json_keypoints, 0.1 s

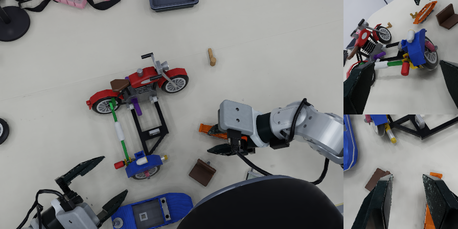R 219 -70 67, 19 72 -66, 93 -34 -10, 33. L 203 130 79, 43 -88 -20, -80 -28 -53, 74. Camera 76 54 684, 33 -10 -94, -28 -96 0
{"right": {"points": [196.1, -156.2, 147.3, 194.5, -60.5, 70.2, 243.8, -78.7, 64.7]}, "left": {"points": [150.9, 235.8, 103.0, 165.5, 117.4, 54.4, 240.5, 143.2, 104.3]}}

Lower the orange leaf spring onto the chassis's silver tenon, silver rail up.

{"right": {"points": [188.7, -174.0, 148.7, 199.4, -82.7, 67.3, 246.8, -105.5, 64.9]}, "left": {"points": [150.9, 235.8, 103.1, 165.4, 117.4, 54.3, 240.6, 143.3, 104.4]}}
